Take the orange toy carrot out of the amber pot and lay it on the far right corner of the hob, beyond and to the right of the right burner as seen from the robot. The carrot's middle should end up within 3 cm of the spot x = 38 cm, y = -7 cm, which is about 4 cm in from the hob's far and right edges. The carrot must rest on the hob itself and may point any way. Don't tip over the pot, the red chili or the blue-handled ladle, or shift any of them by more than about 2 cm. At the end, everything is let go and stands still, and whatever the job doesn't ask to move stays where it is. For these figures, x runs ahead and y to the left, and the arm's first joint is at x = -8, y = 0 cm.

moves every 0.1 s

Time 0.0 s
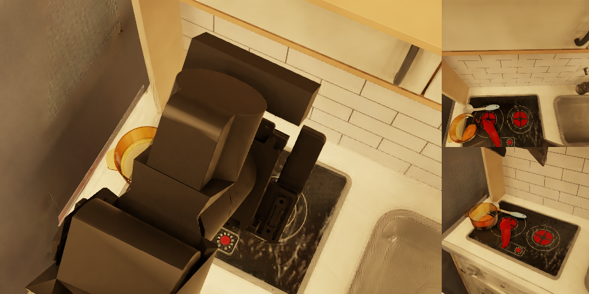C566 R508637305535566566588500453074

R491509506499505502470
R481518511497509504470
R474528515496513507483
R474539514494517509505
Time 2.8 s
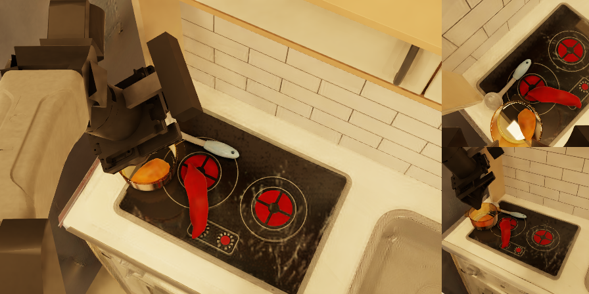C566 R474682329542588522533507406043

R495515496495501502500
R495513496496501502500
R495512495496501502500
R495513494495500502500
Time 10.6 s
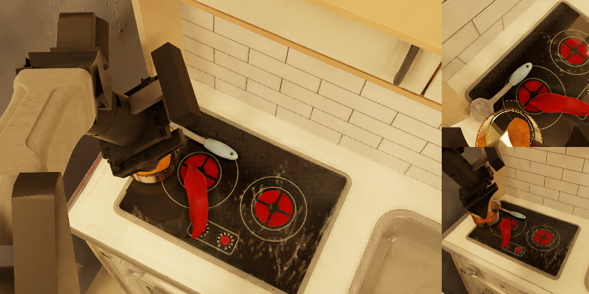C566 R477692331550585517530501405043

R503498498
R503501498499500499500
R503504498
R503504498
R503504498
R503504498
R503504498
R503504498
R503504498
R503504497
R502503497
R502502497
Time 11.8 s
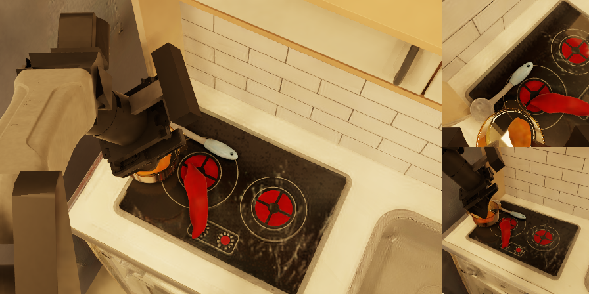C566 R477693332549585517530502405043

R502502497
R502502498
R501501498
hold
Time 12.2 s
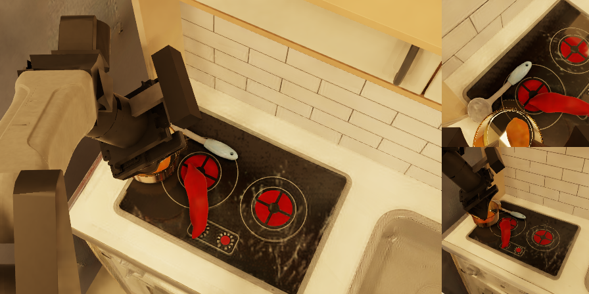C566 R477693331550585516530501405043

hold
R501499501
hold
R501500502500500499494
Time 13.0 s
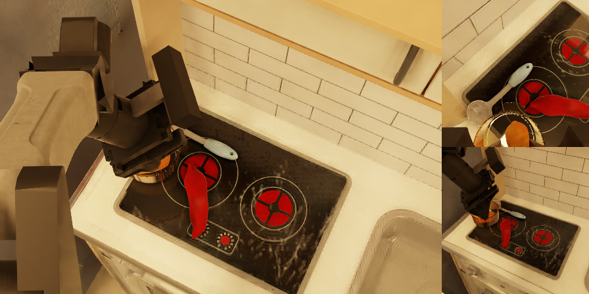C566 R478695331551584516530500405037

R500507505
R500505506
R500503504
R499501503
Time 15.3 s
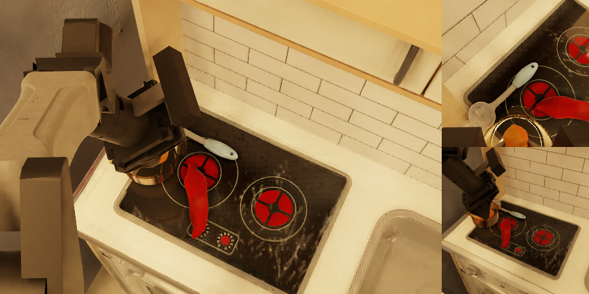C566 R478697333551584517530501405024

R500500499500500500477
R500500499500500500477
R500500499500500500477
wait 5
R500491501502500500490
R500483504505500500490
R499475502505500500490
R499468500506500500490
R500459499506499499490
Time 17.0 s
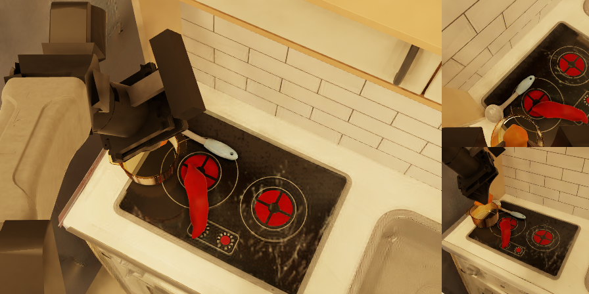C566 R480681332551581528531512406024

R531488477501499496490
R534494476501498496490
R529496477500498497490
R532498478499497497490
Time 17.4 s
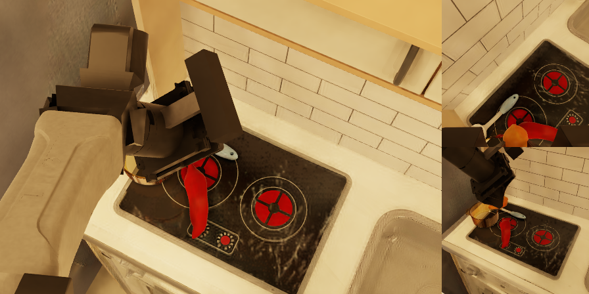C566 R491679327554578530531514406024

R533501482499496496490
R529503482498496497490
R531508482497496496490
R532509485497495496490
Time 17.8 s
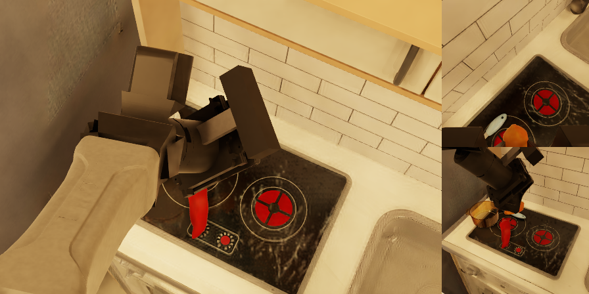C566 R502681324557575532533514407024

R531509486496495496490
R533512487495495497490
R533517490494495497490
R531521490493495498490
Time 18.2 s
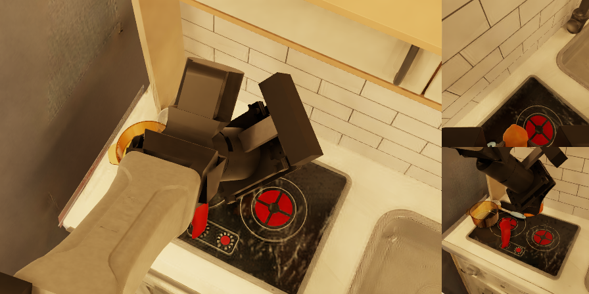C566 R515682323561572533535513407024

R530529490491495499490
R529530492491496500490
R527528494492496501490
R519519498494497501490
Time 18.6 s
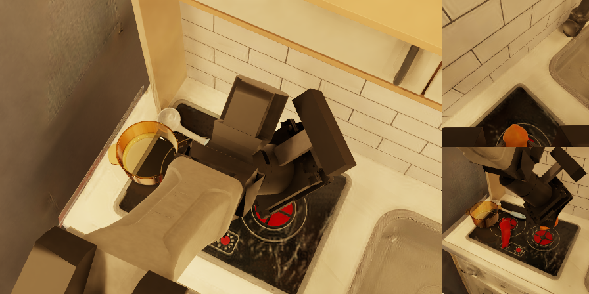C566 R524692320561574528537505407024

R518510505498497501490
R518504510
R519505510
R516507506499498501490
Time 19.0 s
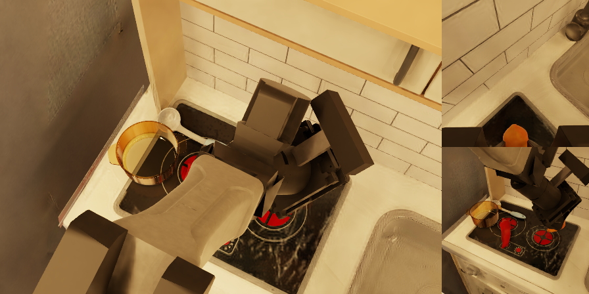C566 R529694321561574529538505408024

R513507505
R512506506
R511504506
R511504506
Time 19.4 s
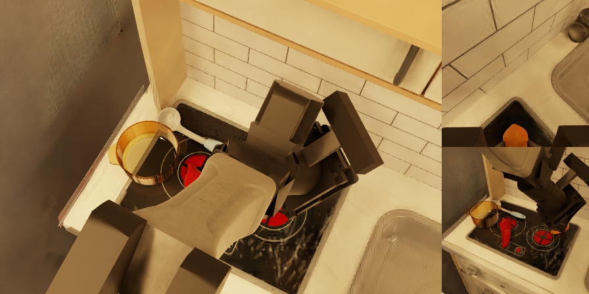C566 R532696321560575528539504408024

R512504506
R510503506
R508502505
R505501504
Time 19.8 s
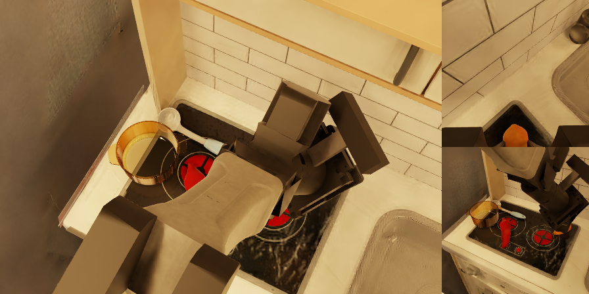C566 R533697322560575528539504408024

R505501505
R505501504
R505501504
R504500503
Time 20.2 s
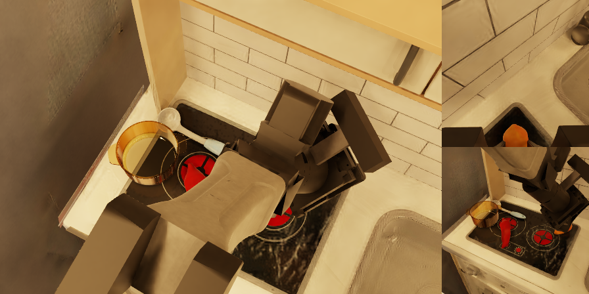C566 R534697323559575529539504408024

R503500502
hold
hold
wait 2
R500499500499500500527
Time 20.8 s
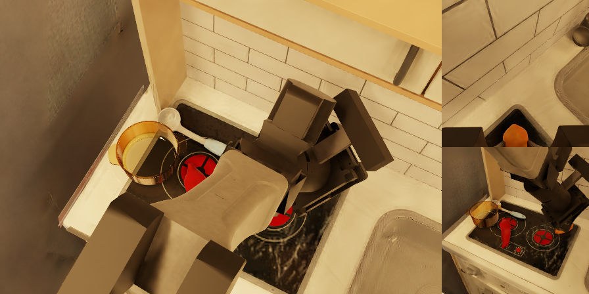C566 R535697323559575529539504408024

R500500500499500500527
R500500500499500500524
R499501498
R498502497
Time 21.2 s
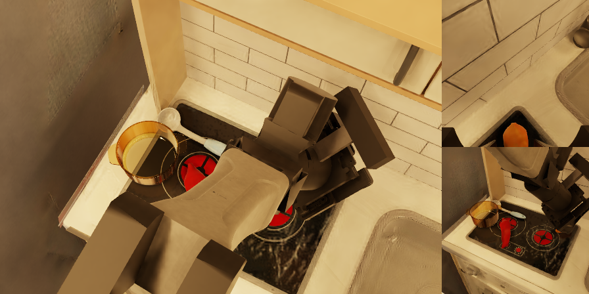C566 R535697324559575529540505408049

R499501498
hold
hold
R489489493
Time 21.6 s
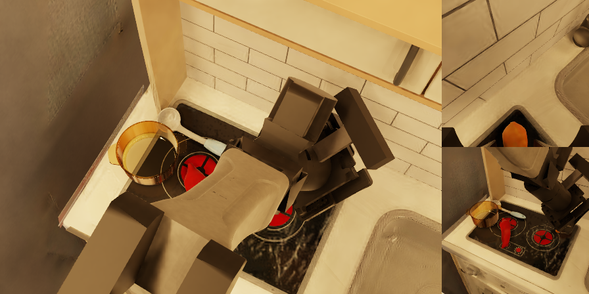C566 R535697323559576528540504408049

R479477487
R470466476
R464456471504501498500
R474466480504502497500
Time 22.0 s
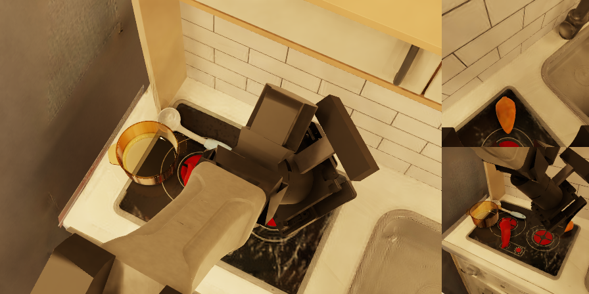C566 R527689315558577528540503409049

R486481489503502498500
R493496494
R493501493
R493500493
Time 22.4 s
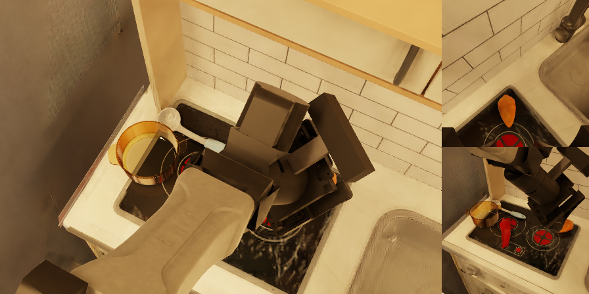C566 R526686315559576529540504408049

R494500493
R495498495
R498495499
R499495500
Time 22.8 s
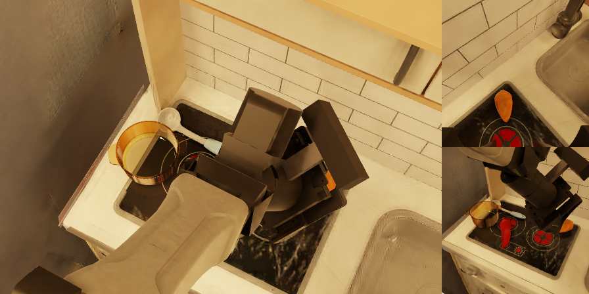C566 R525686313559576528539504408049

R500498500
hold
hold
hold
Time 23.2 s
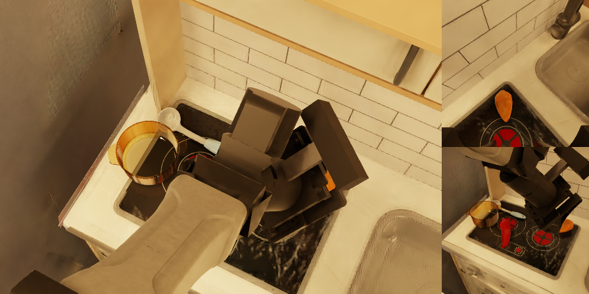C566 R524686313559576528539504408049

hold
hold
hold
hold
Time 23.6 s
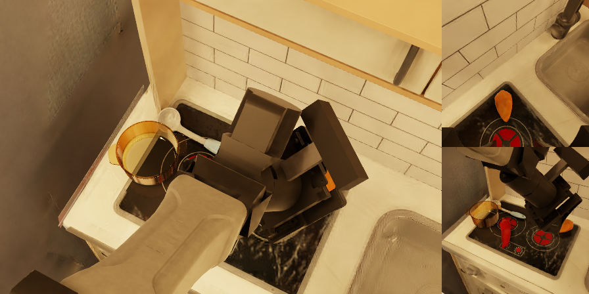C566 R524686313559576528539504408049

hold
hold
hold
hold
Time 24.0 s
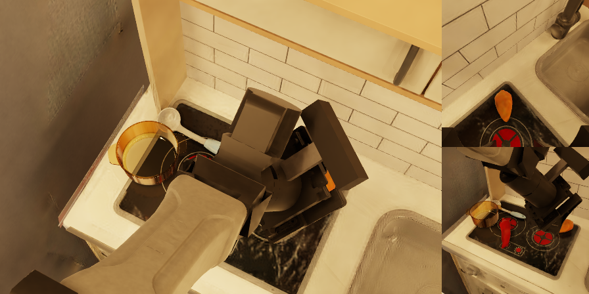C566 R524686313559576528539504408049

hold
hold
hold
hold
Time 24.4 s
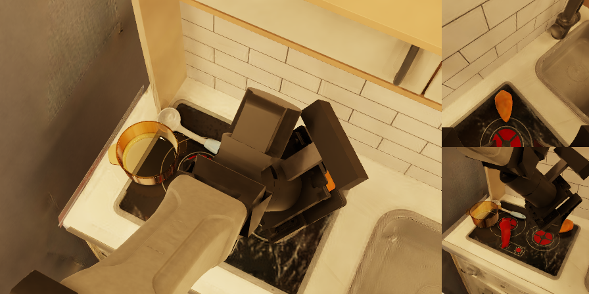C566 R524686313559576528539504408049

done
